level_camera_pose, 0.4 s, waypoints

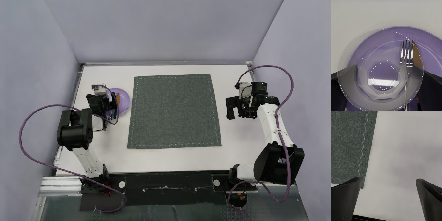R 363 811 464, -11 87 47, 98 1 22, 91. L -332 908 601, -10 34 93, 99 0 11, 92. Camera 953, 1 86 51, 100 -1 0
R591703366489587547598501522091 L417727400490534593599500511092

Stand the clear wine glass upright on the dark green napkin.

R591703366489588547598501521091 L416726401489532594599500512088
